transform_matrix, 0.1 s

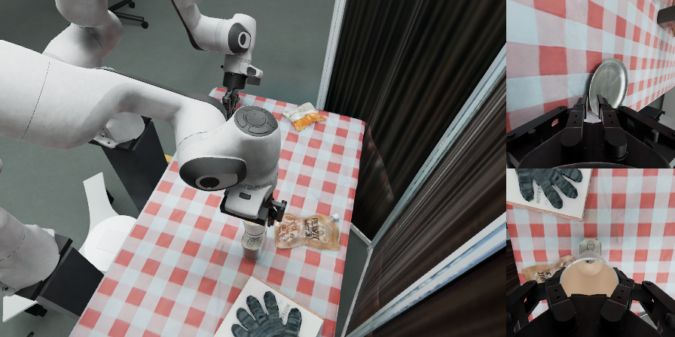R 559 -35 175, 0 0 -100, -100 5 0, 66. L 349 360 49, -1 -65 -76, 0 -76 65, 16. Camera 660 -392 890, -16 56 -81, 96 28 0
right matrix: -0.051 -0.999 -0.002 0.559 -0.999 0.051 -0.002 -0.035 0.002 0.001 -1.000 0.175; gripper: 0.066
left matrix: 1.000 -0.004 -0.007 0.349 -0.008 -0.756 -0.654 0.360 -0.002 0.654 -0.756 0.049; gripper: 0.016

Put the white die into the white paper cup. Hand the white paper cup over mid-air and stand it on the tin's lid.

right matrix: -0.052 -0.999 -0.002 0.559 -0.999 0.052 -0.002 -0.035 0.002 0.002 -1.000 0.170
left matrix: 1.000 -0.003 -0.003 0.349 -0.004 -0.755 -0.656 0.358 -0.001 0.656 -0.755 0.044
